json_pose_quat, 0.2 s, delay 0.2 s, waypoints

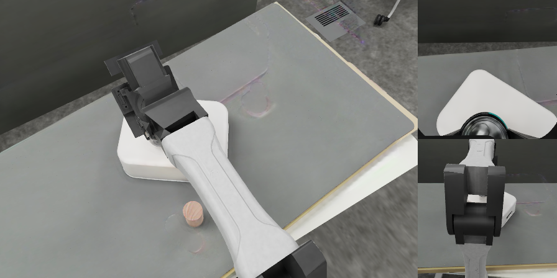R 426 -184 209, 63 -28 -73, -42 -91 -1, 63. Camera 149 -1 759, 25 -34 -91, -81 -58 -1
{"arm": {"position": [0.426, -0.184, 0.209], "rotation": [0.075, 0.907, -0.201, 0.363], "gripper": 0.063}}

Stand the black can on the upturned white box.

{"arm": {"position": [0.425, -0.210, 0.199], "rotation": [0.079, 0.906, -0.200, 0.365], "gripper": 0.058}}
